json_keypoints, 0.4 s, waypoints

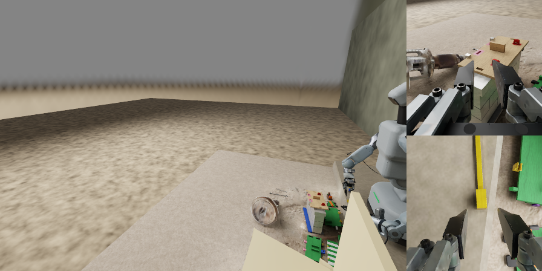R 158 -250 161, -9 49 -87, 98 19 0, 35. L 288 287 340, 69 -70 -16, -72 -69 -5, 20. Camera 602 1836 1219, 44 -86 -28, -89 -45 0
{"right": {"points": [169.2, -309.2, 265.1, 131.3, -255.6, 161.0, 185.0, -245.2, 161.2]}, "left": {"points": [204.7, 371.3, 359.5, 273.1, 272.8, 339.3, 302.1, 300.6, 341.4]}}

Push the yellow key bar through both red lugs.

{"right": {"points": [166.1, -288.2, 225.2, 128.9, -233.9, 121.5, 180.3, -224.0, 121.5]}, "left": {"points": [204.9, 371.1, 359.8, 273.6, 272.9, 339.6, 301.8, 299.9, 341.7]}}
